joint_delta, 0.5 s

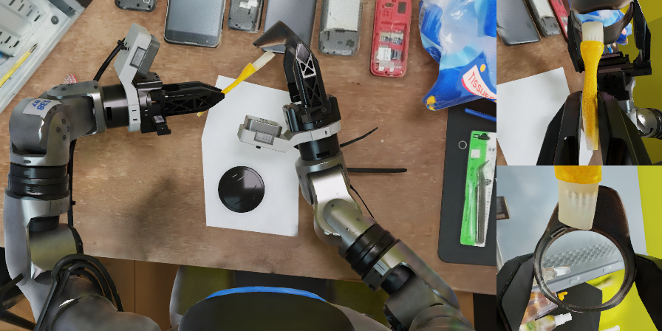R joints -20 -8 44 15 -65 27 -38, 324 -22 119, 94 24 26, -23 -13 96, 68. L joints -37 45 -6 11 -60 72 -48, 272 75 114, 15 -94 -30, -44 -34 83, 11. Camera 168 3 878, 3 4 -100, 0 -100 -4

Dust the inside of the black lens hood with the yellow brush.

R500500500501500500500459 L488473510506493505528489
